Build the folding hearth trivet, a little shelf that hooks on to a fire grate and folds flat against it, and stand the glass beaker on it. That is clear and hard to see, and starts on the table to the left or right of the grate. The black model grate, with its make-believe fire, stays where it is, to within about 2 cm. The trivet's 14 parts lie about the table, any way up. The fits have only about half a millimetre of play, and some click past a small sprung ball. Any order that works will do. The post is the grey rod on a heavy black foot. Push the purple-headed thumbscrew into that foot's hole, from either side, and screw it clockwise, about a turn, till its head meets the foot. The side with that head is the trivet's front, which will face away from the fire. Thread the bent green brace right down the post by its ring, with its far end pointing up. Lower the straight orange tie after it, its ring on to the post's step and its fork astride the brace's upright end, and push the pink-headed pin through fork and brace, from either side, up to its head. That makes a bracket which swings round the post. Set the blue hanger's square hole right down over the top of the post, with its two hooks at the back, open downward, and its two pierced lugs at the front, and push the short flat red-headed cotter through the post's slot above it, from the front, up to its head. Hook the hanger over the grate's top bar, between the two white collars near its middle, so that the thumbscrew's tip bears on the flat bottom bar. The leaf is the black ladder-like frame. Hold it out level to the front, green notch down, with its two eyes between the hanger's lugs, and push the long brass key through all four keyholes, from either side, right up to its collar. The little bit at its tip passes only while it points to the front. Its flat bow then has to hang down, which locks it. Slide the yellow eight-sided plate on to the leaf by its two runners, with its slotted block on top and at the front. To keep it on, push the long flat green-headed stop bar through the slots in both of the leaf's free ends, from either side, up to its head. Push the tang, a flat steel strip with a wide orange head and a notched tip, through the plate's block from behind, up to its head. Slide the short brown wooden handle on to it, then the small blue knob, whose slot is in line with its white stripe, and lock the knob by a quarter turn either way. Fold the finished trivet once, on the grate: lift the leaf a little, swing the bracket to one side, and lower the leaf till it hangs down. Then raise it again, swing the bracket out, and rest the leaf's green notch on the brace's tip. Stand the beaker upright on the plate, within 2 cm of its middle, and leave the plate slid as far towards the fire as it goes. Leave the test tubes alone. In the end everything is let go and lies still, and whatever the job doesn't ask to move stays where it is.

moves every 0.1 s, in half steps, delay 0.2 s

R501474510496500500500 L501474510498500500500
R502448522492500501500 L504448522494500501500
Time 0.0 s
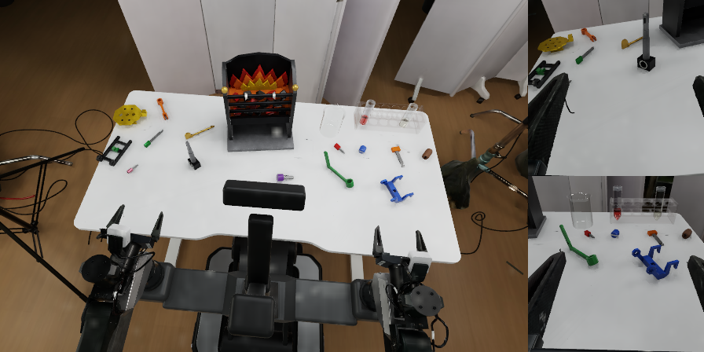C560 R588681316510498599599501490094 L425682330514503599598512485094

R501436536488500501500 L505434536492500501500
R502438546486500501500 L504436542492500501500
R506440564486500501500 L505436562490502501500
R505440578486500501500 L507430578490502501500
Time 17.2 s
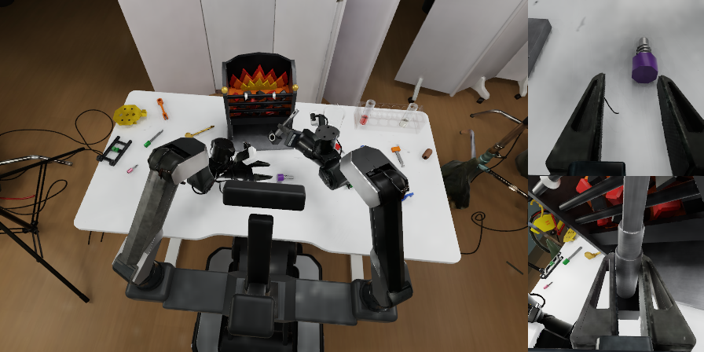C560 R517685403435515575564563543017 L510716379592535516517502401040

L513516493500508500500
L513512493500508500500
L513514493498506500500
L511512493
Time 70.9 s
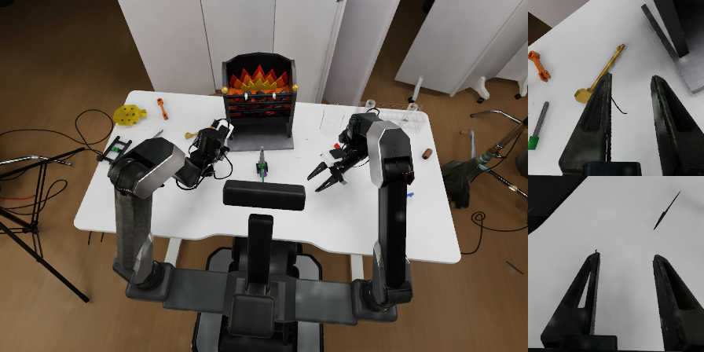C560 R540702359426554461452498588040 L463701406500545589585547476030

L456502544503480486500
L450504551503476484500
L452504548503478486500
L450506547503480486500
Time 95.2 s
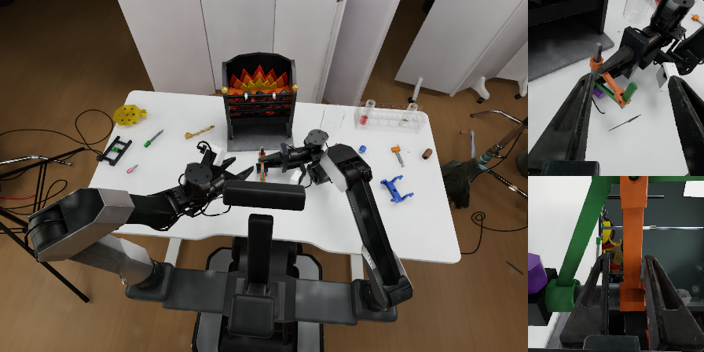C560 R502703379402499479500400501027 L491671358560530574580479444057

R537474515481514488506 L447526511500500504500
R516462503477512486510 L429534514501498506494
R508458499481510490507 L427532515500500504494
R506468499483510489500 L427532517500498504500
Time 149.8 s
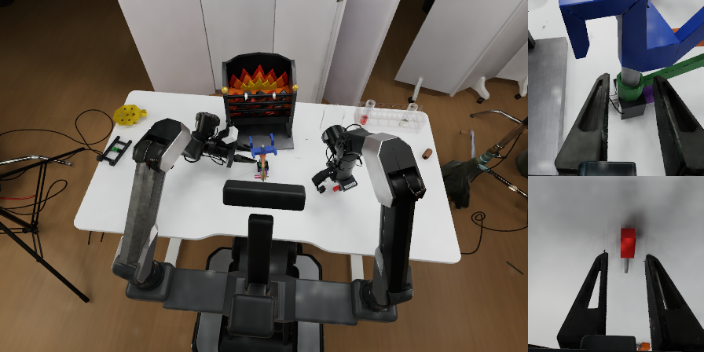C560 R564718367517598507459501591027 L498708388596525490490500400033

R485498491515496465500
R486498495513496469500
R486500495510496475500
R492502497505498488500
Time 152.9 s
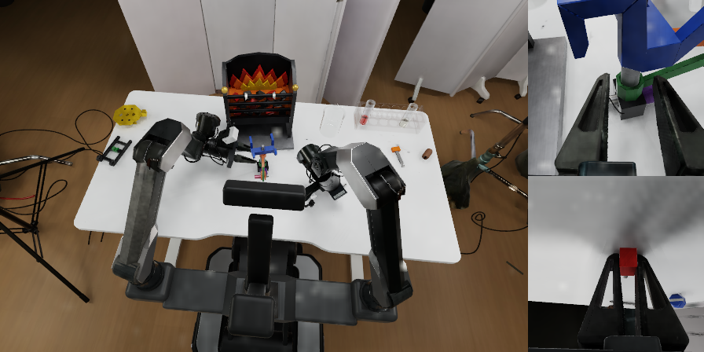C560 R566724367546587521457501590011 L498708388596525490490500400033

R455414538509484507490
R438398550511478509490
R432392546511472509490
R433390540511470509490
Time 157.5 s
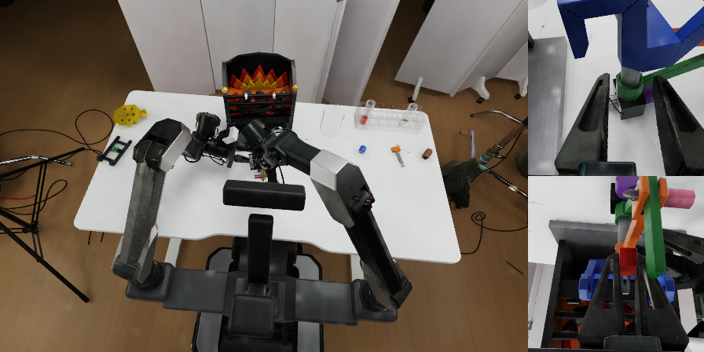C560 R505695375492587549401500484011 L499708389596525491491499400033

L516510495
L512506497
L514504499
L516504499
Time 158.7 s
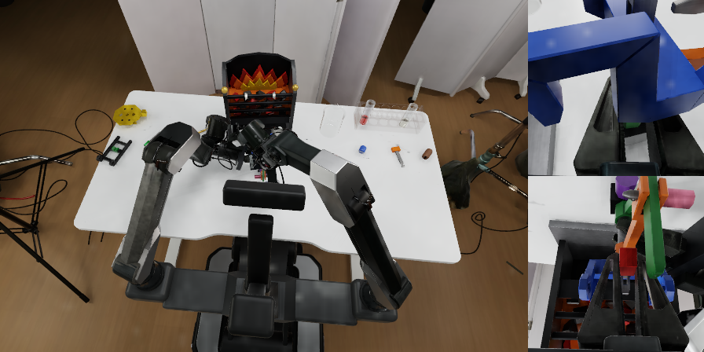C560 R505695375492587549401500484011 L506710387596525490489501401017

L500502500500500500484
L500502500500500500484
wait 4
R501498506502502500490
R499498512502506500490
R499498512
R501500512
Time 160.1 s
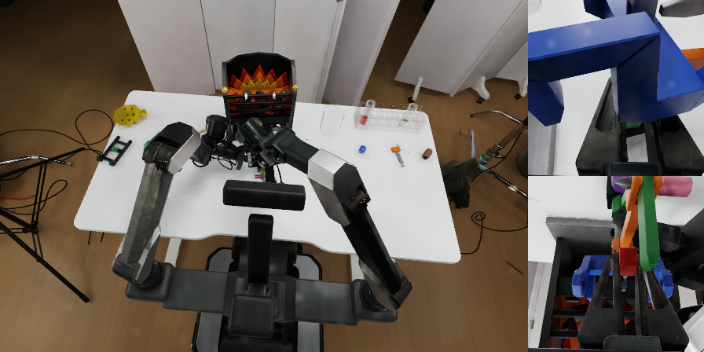C560 R504695378492586550401499486011 L506710387596525490489501401017

R501500514
R503500512
R503502510
R503500510
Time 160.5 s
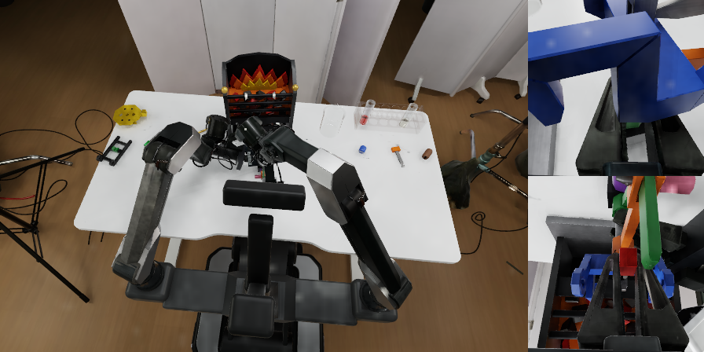C560 R503695378493587549401500485011 L506710388596524490489501401017

R503500510
R503500510
R503500510
R503500510
R503500508
R503500508
R503500506
R503500506
R503500506
R502500504
R502500504
R502500504
R502500504
R502500504
R502500504
R502500504
R504498500
R505498493504498500490
R505496492
R505496492
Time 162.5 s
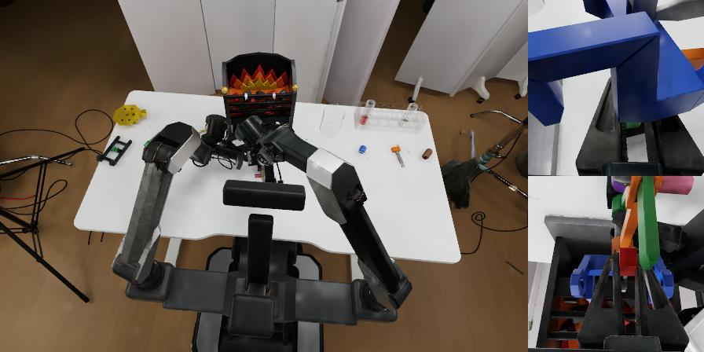C560 R503695378492586550401499485011 L505710388596525491490501401017

R503496492
R499498486
R499498484 L498500504
R499498484 L498500504
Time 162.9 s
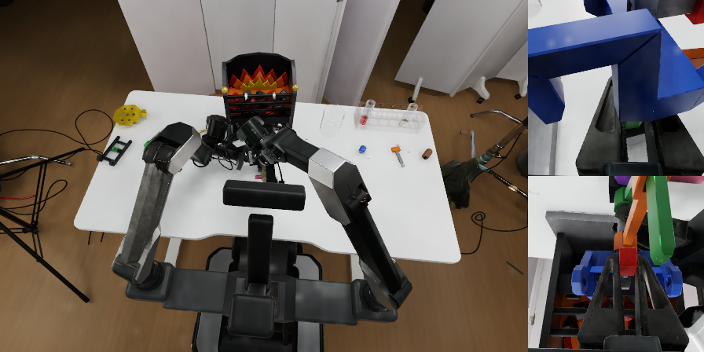C560 R504695379492585552401500485011 L506710387596525490489503401017

R499500484 L498500504
R499500486
R499500490
R499500494
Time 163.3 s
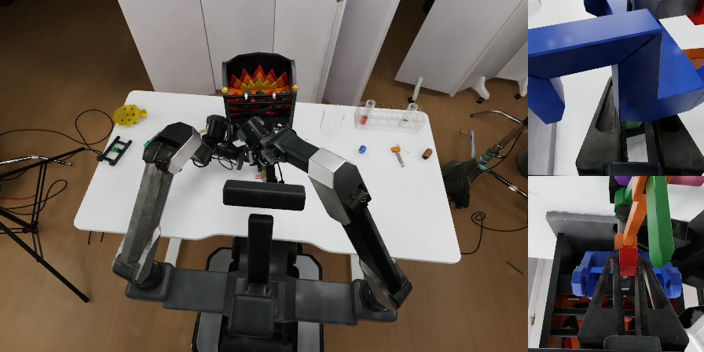C560 R504695379492586551401500485011 L506710387596525490489502401017

R498500496
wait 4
R499498494
R501498488498502502490
R501500490
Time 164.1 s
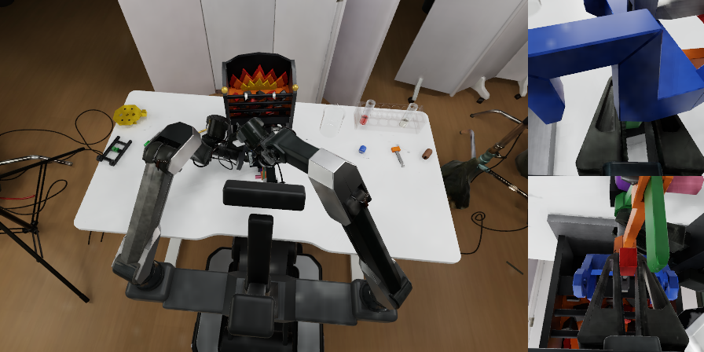C560 R505695377493586550401500485011 L506710387596525489489501401017

hold
hold
hold
hold
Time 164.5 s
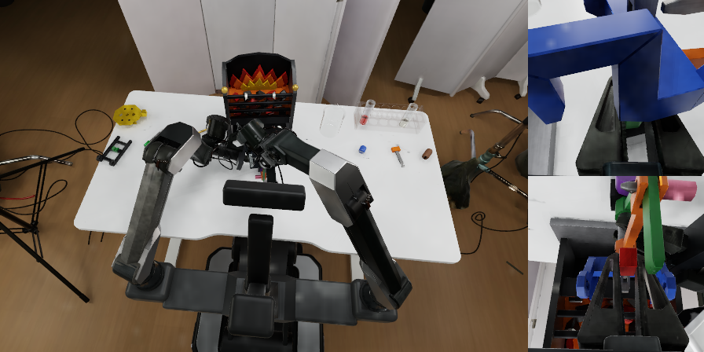C560 R505695376493586550401500486011 L506710387596525489489501401017

R501502506
R501502510
R501502512
R501500512
R501504514
R499504514
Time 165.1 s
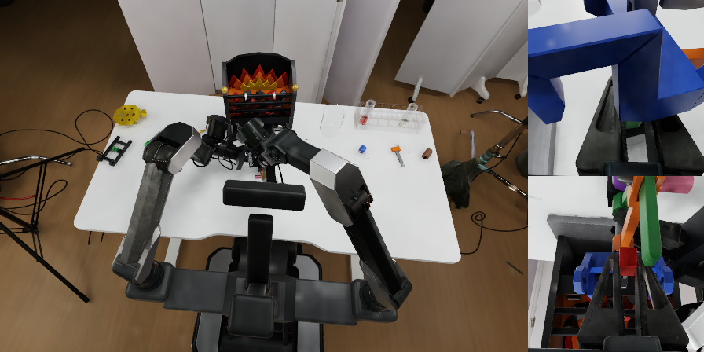C560 R504694377492586551401499485011 L506710387596525489489501401017

R501502512
R501500508
R500500504
R500500504
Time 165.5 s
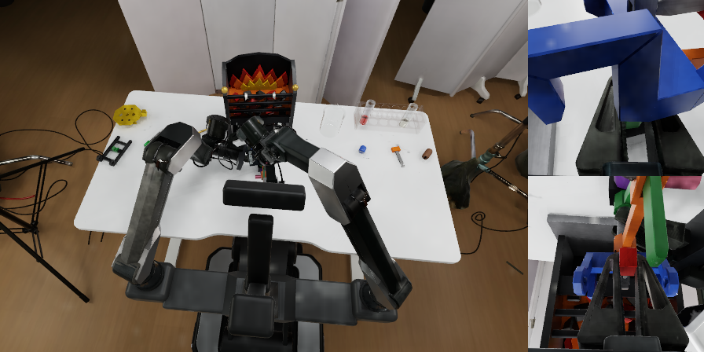C560 R504695379492586550401499486011 L506710387596524489489501401017

R500500504
R500500504
hold
hold
hold
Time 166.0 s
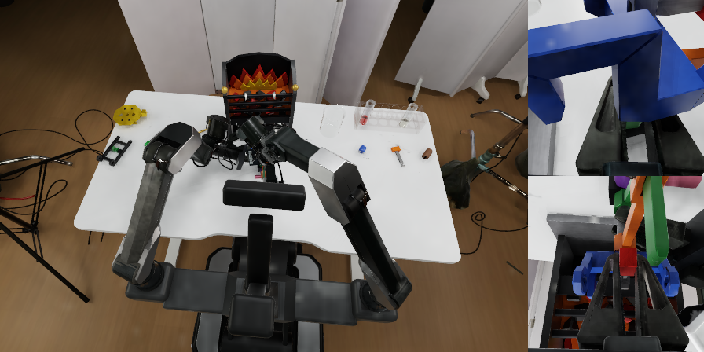C560 R504695379492586550401499486011 L506710387596524489489501401017

hold
R501502508
R499502512
R497502516
R497502516
R497502516500500498490
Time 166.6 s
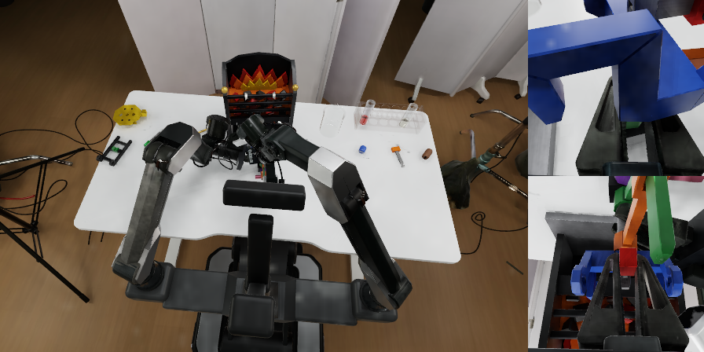C560 R504695381492586550401499485011 L506710387596524489489501401017

R499500514
R497500514
R497500514
R499500510
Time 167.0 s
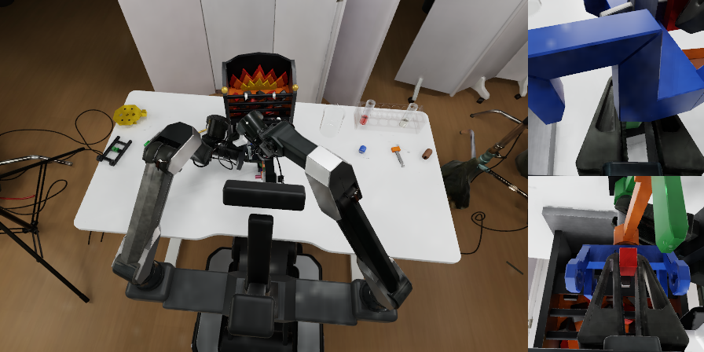C560 R504695383493587550401500485011 L506710387596524489489501401017

R499500510
R501500508
R501500506
R501500506
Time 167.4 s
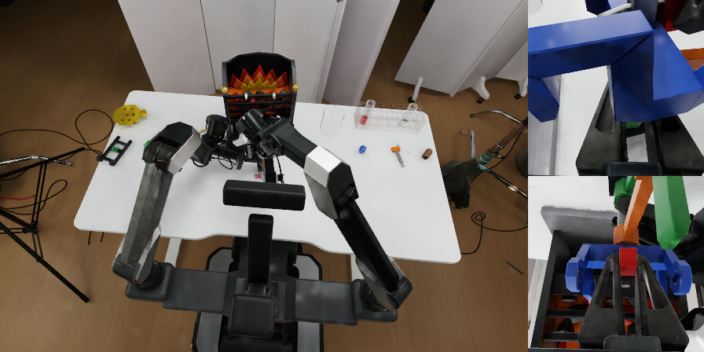C560 R503695384493587549401500485011 L506710388596525490489501401017

R501500506
R501500506
R501500506
R500500504
R502500504
R500500504
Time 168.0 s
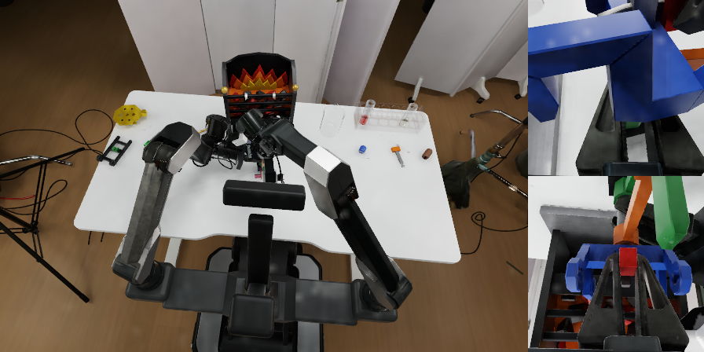C560 R503695384492587549401500485011 L505710388596525490490501401017

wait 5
R500500502500500500514
R500500500500500500510
R501474484500500500507
R500450454
R496444460497504512500 L496500502498498500517
R496448472498514524500 L496500502498498500517
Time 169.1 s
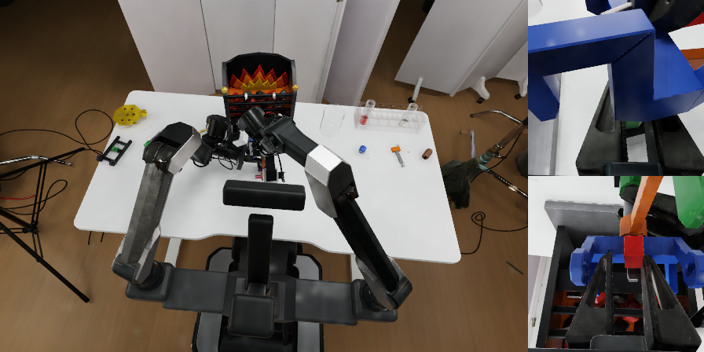C560 R505693384494587550401501487021 L506710388596525490489502401017

R500458476497518528507 L468492507500500500514
R502466480495518529507 L443476513
R504474482492516527507 L426484527502496502500
R505476484494516525500 L425494537504496504500
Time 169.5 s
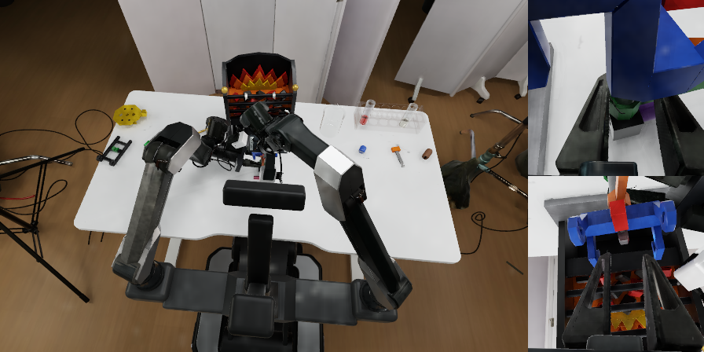C560 R504684382484584552402482500027 L501711386596526487487499401032

R503484484494512519500 L439502536502498504500
R501486484493510517505 L436494530
R501488486494510519505 L428488522502498502500
R503486486494510519500 L420484523
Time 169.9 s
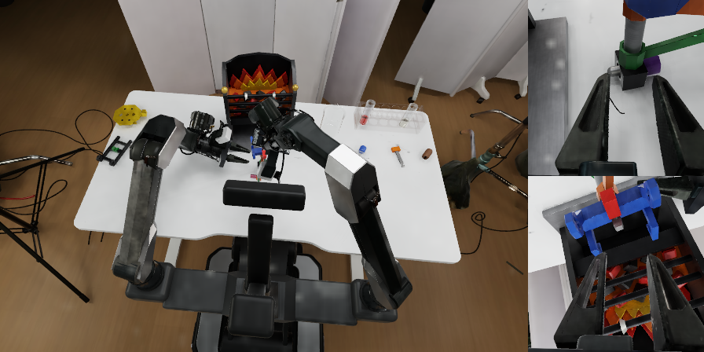C560 R504680381477582552406467512032 L489711390595529488487501401032

R505490484495506512500 L446486523
R503490486493506513500 L449478513496498502496
R501492486491508517500 L442466501496500502500
R503490488492510521500 L430456504494498503500
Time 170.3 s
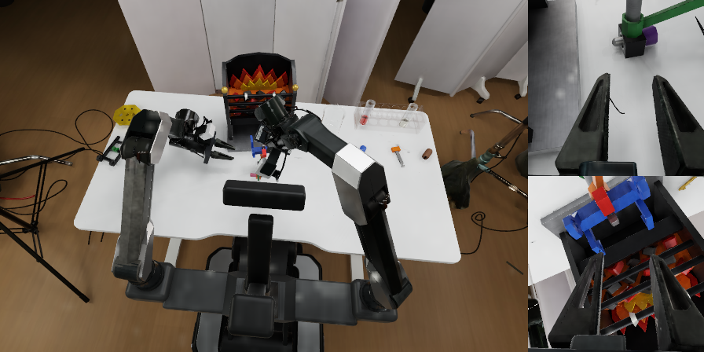C560 R505678381471581552412456519034 L478709391594530487486500401031

R505488486490514525508 L455468496489500513500
R507486487491516529508 L486480483482504526500
R507488491489516531508 L510490477483506532500
R509490491489516531500 L518496478485506531500
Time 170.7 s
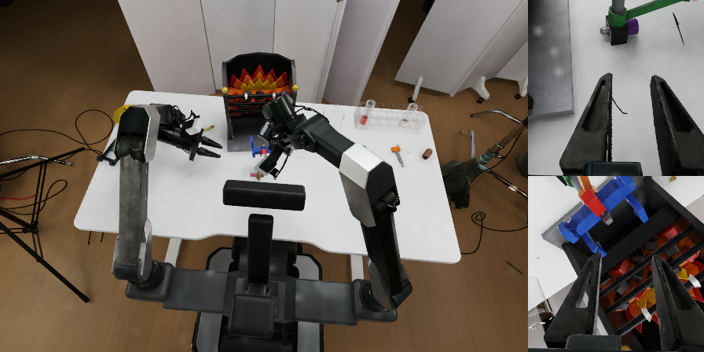C560 R505675382463577552425442531041 L469705389591537482486487402029

R509494493487516531506 L520500482489504533500
R509496491487516531505 L521504484489504535500
R512498495487514531507 L521502486493502535500
R512500495487514531505 L519502488493498535500
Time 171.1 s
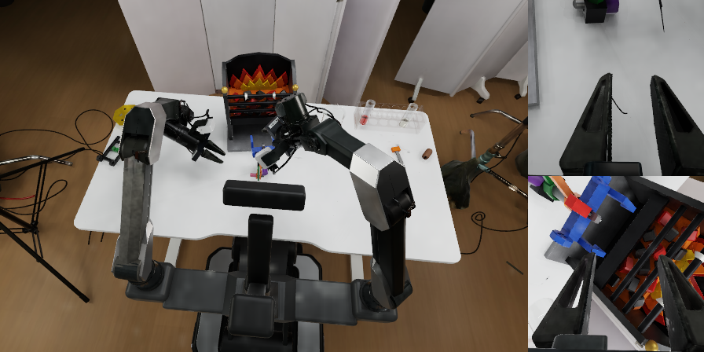C560 R507673383452570553445429545049 L472706384579556473488471405029

R514502497485514531507 L517500490497496534500
R516504497485512531505 L517500492499494536500
R518506500485512531500 L518498494501492536500
R520506500485512531500 L518494496503490534500
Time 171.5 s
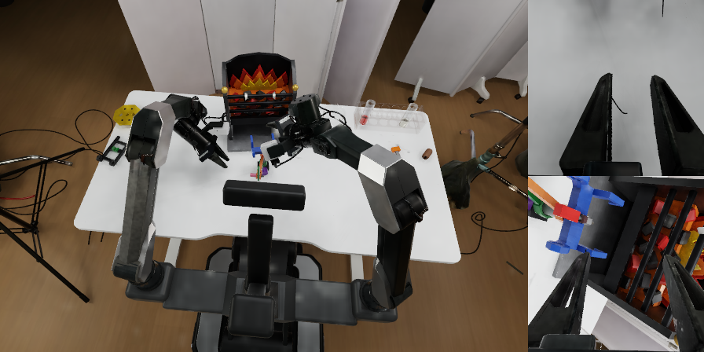C560 R510673385442562553469423556057 L474709381562573471501462408029

R522510500485510531500 L516492501507488532495
R522512500485510531500 L516490501509486531495
R526514502483510532500 L516488503511484531500
R528516500483508532500 L517484507515482529500
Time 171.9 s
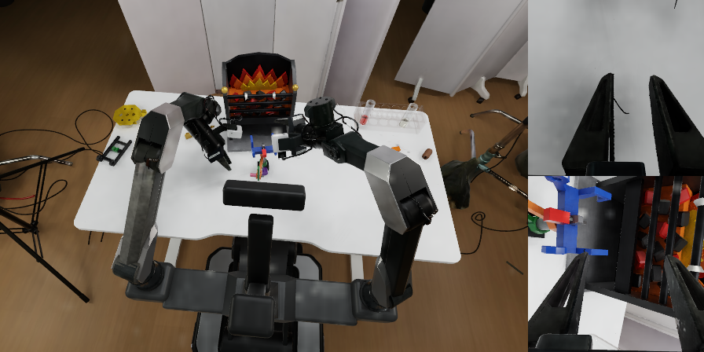C560 R514673388434552554493424564058 L477709379544586475520464409025

R536520501483506534500 L517480509516480527500
R538526501481506534500 L517478509518480524500
R544530500481506532500 L519474508520478522500
R546530496483504534500 L519472508522476522500
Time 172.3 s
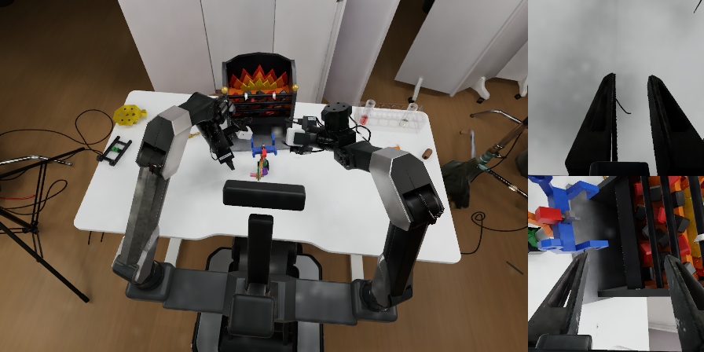C560 R521675390426539554516432571058 L479708380526596487540477411025

R546532494482504528500 L519468510524476518500
R541532490484502524500 L521466510525476516500
R521520490491500513500 L521462510527474512500
R505514490494498503500 L523460508529474509500
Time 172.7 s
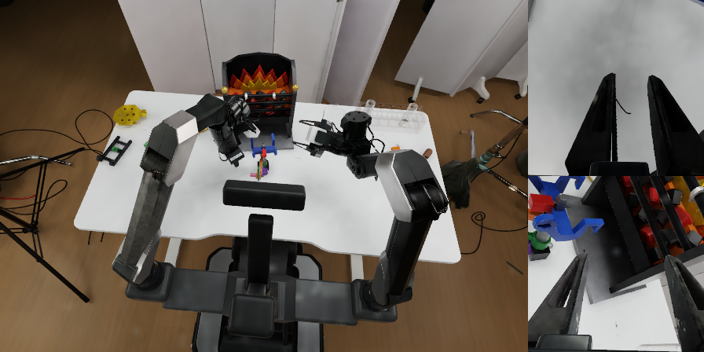C560 R530678391421527554532443576058 L481704381511599504558497419025

R493506489 L521456508529474507500
R491504489 L523454506530476503500
R491504489 L521452506530474501500
R491504489 L523448506532474499500
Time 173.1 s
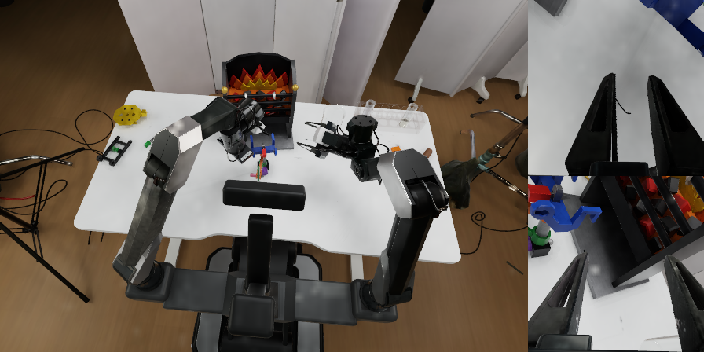C560 R532680391421527555534445576058 L485697382499597525574518435025

R493502491 L522448504532476497500
R493502493 L522446500532476495500
R496502496 L522444500531476491500
L522444498533476489500
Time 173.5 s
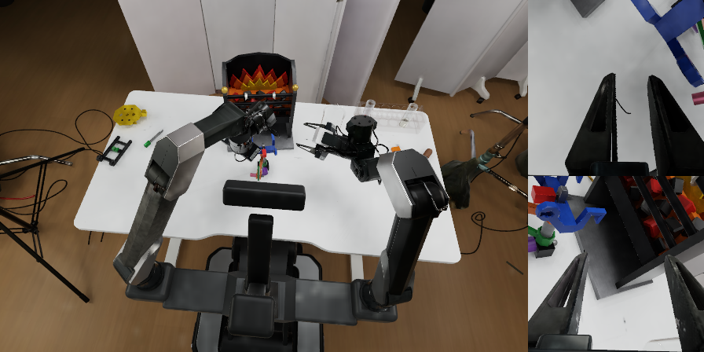C560 R531680390420528553533446577058 L488689382493591542584529453025

L520442496533478487500
L522440494531480485500
L520440494531478483500
L520440494532478481500
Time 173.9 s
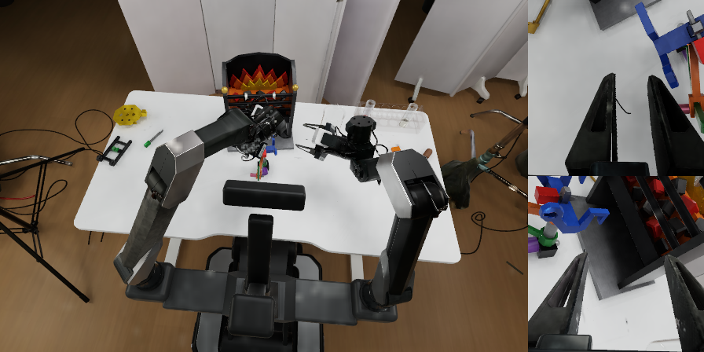C560 R531680390420528553533446578058 L491679382489579560593530477025

L519442490532480481500
L519442488530482479500
L519446486530484477500
L517448486530484477500
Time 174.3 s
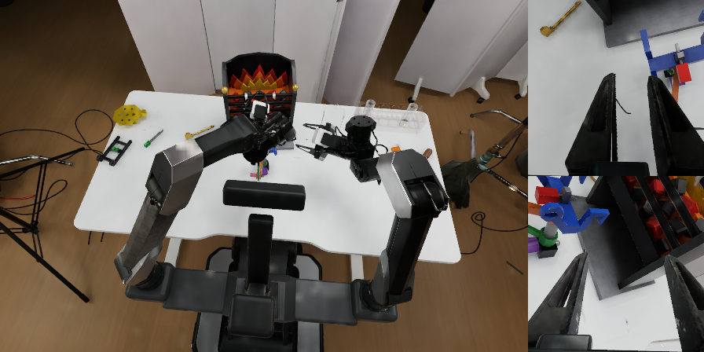C560 R531680390420528553533446578058 L494671380487568572597524495025

L517456484530484475500
L521464486528484473500
L521508490522490480500
L522546494517494484500
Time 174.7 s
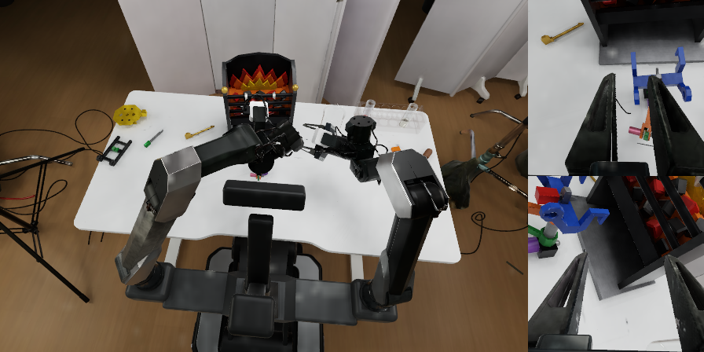C560 R531680390420528553533446578058 L498663377488553584599505511025

L512554495509494491500
L502558498504498496500
L496556500
L490558497
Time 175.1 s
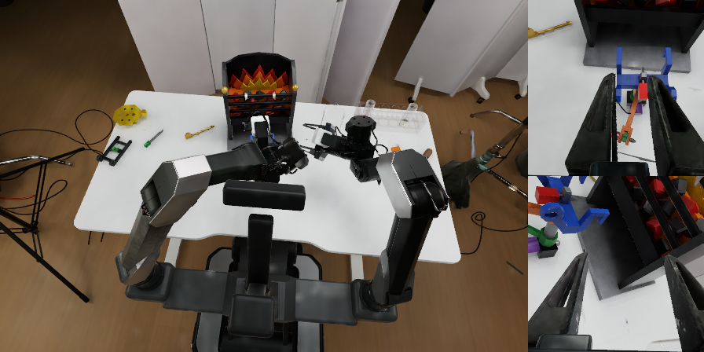C560 R531680390420528553533446578058 L501673377488549586599499514025

L492542499
L496522500
L496514500
L494514499
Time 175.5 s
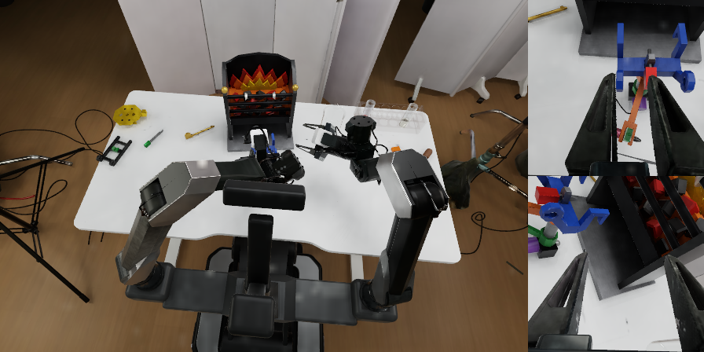C560 R531680390420528553533446578058 L499683376488549586599500514025

L492516499
L494512499
L496508500
L496506500
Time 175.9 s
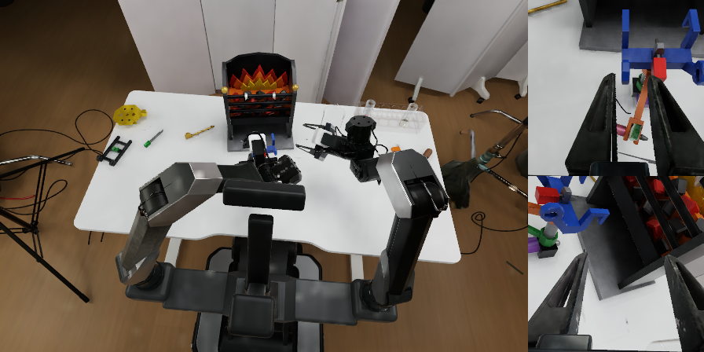C560 R531680390420528553533446578058 L498687375488549586599500514025

L498506500
L498506500
L498502500
hold
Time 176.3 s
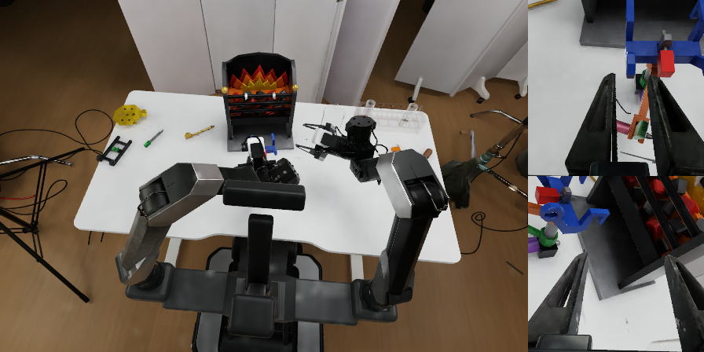C560 R531680390420528553533446578058 L497690375488549586599500514025

L500494502
L502492502
L502492502
L502494502
